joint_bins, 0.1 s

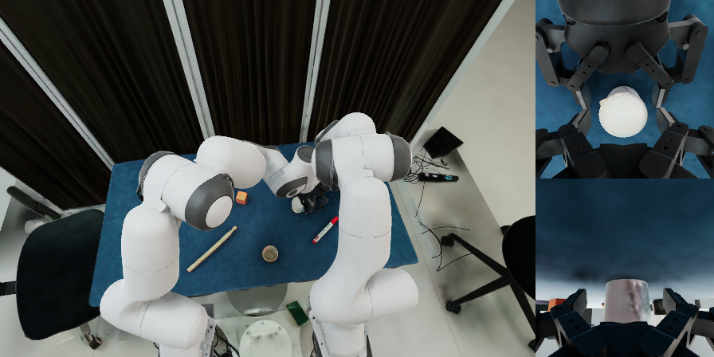R joints 3 40 -14 -119 49 101 -32, 410 -178 19, -43 73 -53, -86 -51 1, 85. L joints -22 31 -24 -119 22 146 -47, 402 -171 55, 0 0 -100, -86 -50 0, 74. Camera -112 -14 1137, 50 -3 -86, -8 -100 0

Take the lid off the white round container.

127 129 128 129 128 127 128 135 128 128 128 128 128 128 128 101
